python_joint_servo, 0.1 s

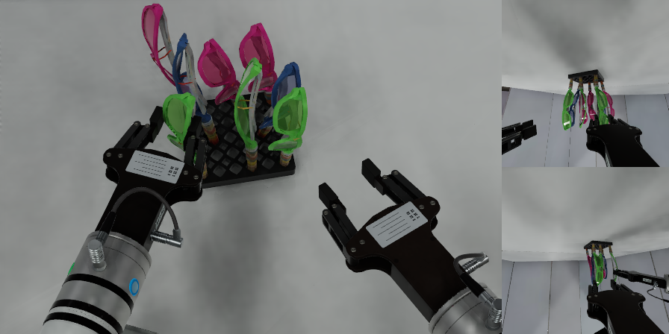R joints -2 106 -156 -84 -99 39 307, 369 -63 149, 89 40 -22, -40 91 3, 38. L joints -12 -111 -37 -65 110 31 -148, 456 85 135, 89 -40 -22, 41 91 -2, 29. Camera 105 61 788, 42 -6 -91, -13 -99 0
right.servo_j([-0.028, 1.847, -2.717, -1.473, -1.725, 0.674, 5.363])
right.gripper.move(0.038)
left.servo_j([-0.214, -1.942, -0.649, -1.136, 1.919, 0.537, -2.589])
left.gripper.move(0.029)

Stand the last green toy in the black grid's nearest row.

right.gripper.move(0.039)
left.servo_j([-0.214, -1.941, -0.648, -1.137, 1.917, 0.537, -2.588])
left.gripper.move(0.042)
